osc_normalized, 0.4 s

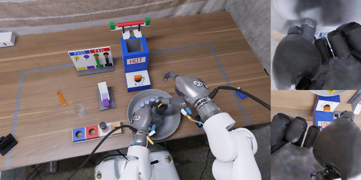R 431 -152 200, 39 53 -75, -86 50 -9, 61, tips -18 -132 239, -16 -201 238, 4 -143 136, 26 -145 127, 36 -153 115. L 403 -147 35, 20 -62 -76, 95 30 0, 35, tips -49 149 224, -50 193 226, -16 144 127, 5 147 123, 21 152 116. Camera 171 6 763, 45 -9 -89, -20 -98 0

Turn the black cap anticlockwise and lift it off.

[-0.133, -0.003, -0.324, 0.153, 0.017, -0.025, -0.35, 0.000, 0.000, 0.000, 0.000, 0.000, 0.000, 0.000, 0.000, 0.000, 0.000, 0.000, 0.000, 0.000, 0.000, 0.000, 0.000, 0.000, 0.000, 0.000, 0.000, 0.000, 0.53, 0.000, 0.000, 0.000, 0.000, 0.000, 0.000, 0.000, 0.000, 0.000, 0.000, 0.000, 0.000, 0.000, 0.000, 0.000]
